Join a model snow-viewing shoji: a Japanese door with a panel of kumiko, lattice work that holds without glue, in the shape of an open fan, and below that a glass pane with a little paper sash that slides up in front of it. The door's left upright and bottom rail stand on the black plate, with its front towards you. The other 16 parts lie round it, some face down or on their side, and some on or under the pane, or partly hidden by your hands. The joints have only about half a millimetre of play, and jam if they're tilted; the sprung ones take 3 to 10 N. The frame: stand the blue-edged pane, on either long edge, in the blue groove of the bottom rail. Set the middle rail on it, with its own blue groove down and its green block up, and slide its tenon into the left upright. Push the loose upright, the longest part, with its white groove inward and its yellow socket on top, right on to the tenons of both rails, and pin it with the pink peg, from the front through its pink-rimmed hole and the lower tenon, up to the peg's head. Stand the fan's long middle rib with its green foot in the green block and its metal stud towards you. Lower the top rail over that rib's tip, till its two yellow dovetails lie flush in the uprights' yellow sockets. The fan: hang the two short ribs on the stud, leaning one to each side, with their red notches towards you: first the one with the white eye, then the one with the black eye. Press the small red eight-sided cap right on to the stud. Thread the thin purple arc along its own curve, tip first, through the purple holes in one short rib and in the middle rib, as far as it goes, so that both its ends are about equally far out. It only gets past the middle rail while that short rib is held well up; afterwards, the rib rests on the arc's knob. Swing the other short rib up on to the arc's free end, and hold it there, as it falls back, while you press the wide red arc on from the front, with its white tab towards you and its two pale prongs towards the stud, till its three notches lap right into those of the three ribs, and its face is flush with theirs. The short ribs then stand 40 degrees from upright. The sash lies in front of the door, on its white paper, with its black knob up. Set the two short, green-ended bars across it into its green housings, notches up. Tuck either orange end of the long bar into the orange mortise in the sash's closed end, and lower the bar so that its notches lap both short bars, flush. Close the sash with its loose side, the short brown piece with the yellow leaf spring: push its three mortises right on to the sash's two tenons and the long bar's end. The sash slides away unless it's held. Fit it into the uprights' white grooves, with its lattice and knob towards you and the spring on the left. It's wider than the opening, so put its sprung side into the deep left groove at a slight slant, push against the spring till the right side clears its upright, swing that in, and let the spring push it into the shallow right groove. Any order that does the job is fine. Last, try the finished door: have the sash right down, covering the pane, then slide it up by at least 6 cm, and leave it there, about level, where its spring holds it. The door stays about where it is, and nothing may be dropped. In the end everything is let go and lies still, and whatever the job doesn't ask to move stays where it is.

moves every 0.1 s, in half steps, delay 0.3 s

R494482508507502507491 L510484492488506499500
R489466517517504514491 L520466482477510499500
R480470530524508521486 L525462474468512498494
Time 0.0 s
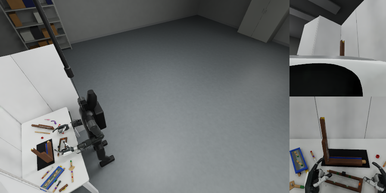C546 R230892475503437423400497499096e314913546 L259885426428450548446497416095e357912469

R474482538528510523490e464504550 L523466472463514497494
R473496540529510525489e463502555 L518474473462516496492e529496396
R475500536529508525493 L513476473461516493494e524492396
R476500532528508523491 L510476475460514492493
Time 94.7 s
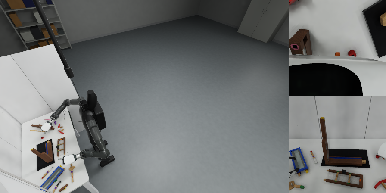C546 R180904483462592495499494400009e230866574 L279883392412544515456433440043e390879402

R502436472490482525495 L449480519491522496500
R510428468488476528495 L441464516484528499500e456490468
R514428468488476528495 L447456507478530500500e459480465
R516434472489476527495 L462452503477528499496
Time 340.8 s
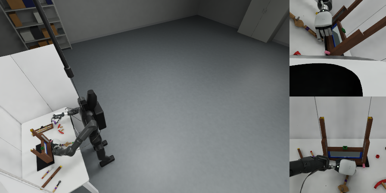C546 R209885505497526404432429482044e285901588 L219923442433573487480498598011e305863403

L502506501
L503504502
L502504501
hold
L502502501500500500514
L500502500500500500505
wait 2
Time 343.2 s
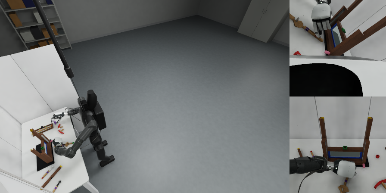C546 R209885505497526404432429482044e285901588 L227918444434574488481499598021e309858397

L498496496
L499498497
hold
hold
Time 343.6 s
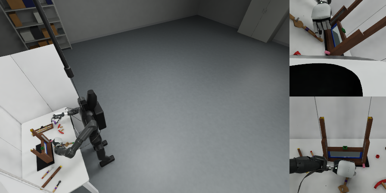C546 R209885505497526404432429482044e285901588 L226917444433574488481499598021e309857396

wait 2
L526484493501500498500
L552472487503502495500
L548474482
L550482469502500494500
L561484464504498493500
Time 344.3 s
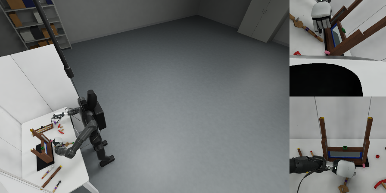C546 R209885505497526404432429482044e285901588 L230914445434574490482497598021e312855394

L567484461506498492500
L567482454507496493505
L568480452508494496505
L564482452506494494500e565468469
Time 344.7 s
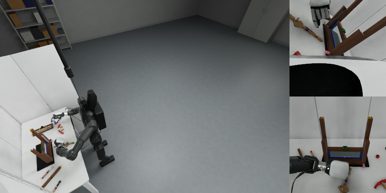C546 R209885505497526404432429482044e285901588 L240910439436576492481495598021e321850387

L564482449506490494500e567466473
L561478445506488499500
L556474446504488501500
L552476441504484501505
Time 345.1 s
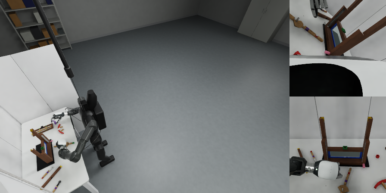C546 R209885505497526404432429482044e285901588 L252906432439579494477490597022e332845382

L551476438503480499505
L550476437502478501500
L540478430499476502500
L533482423496472502500
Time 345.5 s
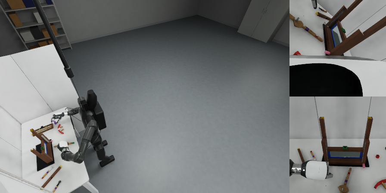C546 R209885505497526404432429482044e285901588 L260900423438578491469486594023e345840378

L525484430496474502500
L518490430496474502505
L508494423494472501505
L504498430494476501500
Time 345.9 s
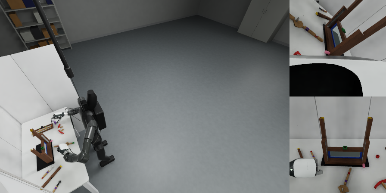C546 R209885505497526404432429482044e285901588 L266895411438576481455486588023e356836377

L495502432493476500500
L486506428494474498500
L484506434496476499500
L478508437496478499505
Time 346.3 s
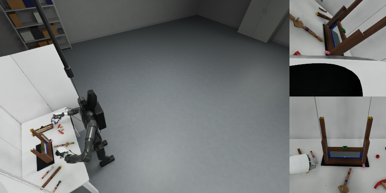C546 R209885505497526404432429482044e285901588 L266893398441575468441488580024e361834377

L470512437496478499505
L465514438496478499500e480526501
L459520443498478496500e470532502
L457532449500480493500
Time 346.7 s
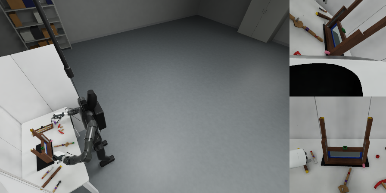C546 R209885505497526404432429482044e285901588 L262894384448574456428491569025e359835377

L460540459501482491500
L453538466502484494500
L444540469503486492500
L440540474503486492500
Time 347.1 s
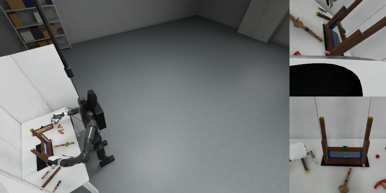C546 R209885505497526404432429482044e285901588 L254897372457573447418493557025e353840378

L434538487503488492500
L433538499503492492500
L439536505504494493500
L451530508503496495500
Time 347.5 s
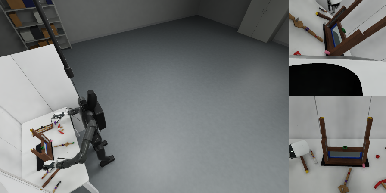C546 R209885505497526404432429482044e285901588 L245904364467576444412496547025e343845379

L462528510503498495500
L471526511
L475522512502500497500
L481520511
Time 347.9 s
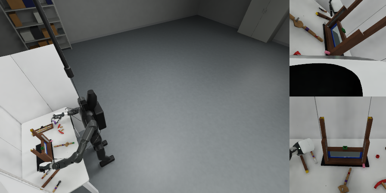C546 R209885505497526404432429482044e285901588 L236909363471577444410498543025e332849382

L482518512502502497500
L486516510502500497500
L486516510
L486516510502502497500
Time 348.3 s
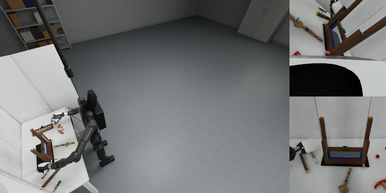C546 R209885505497526404432429482044e285901588 L233912364473578444409499542025e328851385

L487514508
L492510509
L494506508
L498506506
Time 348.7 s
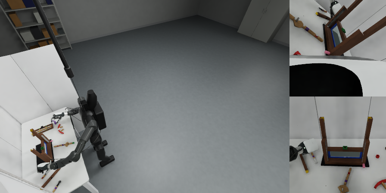C546 R209885505497526404432429482044e285901588 L230913364474579444409500542025e325853386

L501506506
L500506507
L501506506
L501504506
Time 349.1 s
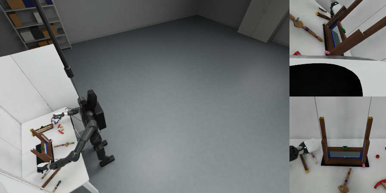C546 R209885505497526404432429482044e285901588 L230914364474579444409499542025e324853386

L501502503
hold
hold
L501490496491502503500
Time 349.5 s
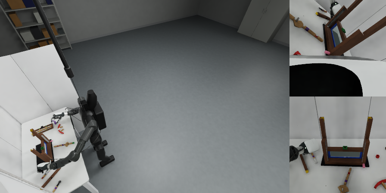C546 R209885505497526404432429482044e285901588 L230914365474579445409500542025e324853386

L501480488480504508500
L497456479473504515500
L498438467471502519500
L503442471471502519500
L506452480470502516500
L513494506477500513500
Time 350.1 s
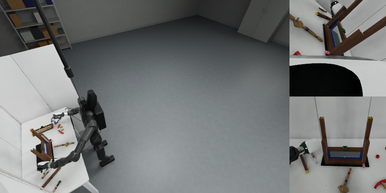C546 R209885505497526404432429482044e285901588 L228908364465567435411499546025e326852385

L517524526484498509500e525546505
L521546533491498503500e525558510
L519546525
L514540519
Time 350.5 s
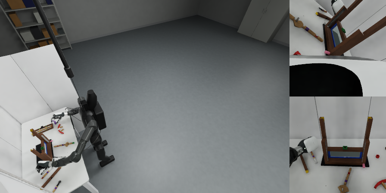C546 R209885505497526404432429482044e285901588 L229902363459550424412500548025e329853384

L508528510
L506522509e514540512
L504520508e515542513
L511530505504496498500
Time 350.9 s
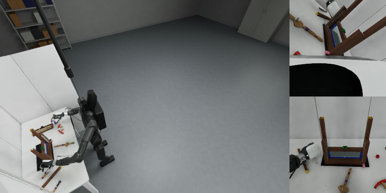C546 R209885505497526404432429482044e285901588 L232910367459550424412500547025e332860386

L513532506503496495500
L508524506
L506518506e511530512
L504514505e513534513
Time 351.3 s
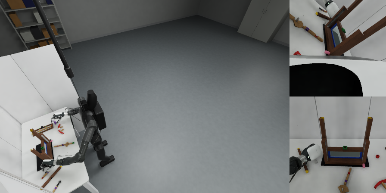C546 R209885505497526404432429482044e285901588 L232912368460550423411500546025e334865387

L507518500
L507516500
L506508499
hold
